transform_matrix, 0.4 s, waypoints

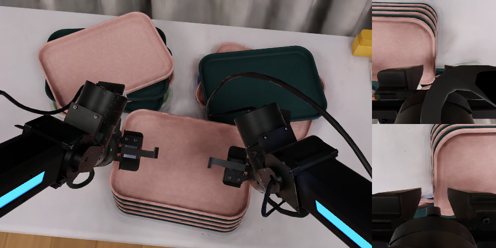R 297 -135 116, 34 2 -94, 18 98 8, 39. L 340 99 114, 41 -15 -90, 17 98 -9, 39. Camera 0 1 898, 44 -2 -90, 1 -100 3
right matrix: -0.923 0.176 0.342 0.297 0.193 0.981 0.019 -0.135 -0.332 0.083 -0.939 0.116; gripper: 0.039
left matrix: -0.897 0.172 0.406 0.340 0.120 0.981 -0.152 0.099 -0.425 -0.088 -0.901 0.114; gripper: 0.039

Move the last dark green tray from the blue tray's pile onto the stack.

right matrix: -0.936 0.067 0.346 0.368 0.096 0.993 0.068 -0.182 -0.339 0.097 -0.936 0.150; gripper: 0.040
left matrix: -0.899 0.076 0.432 0.387 0.023 0.992 -0.125 0.049 -0.438 -0.102 -0.893 0.149; gripper: 0.040
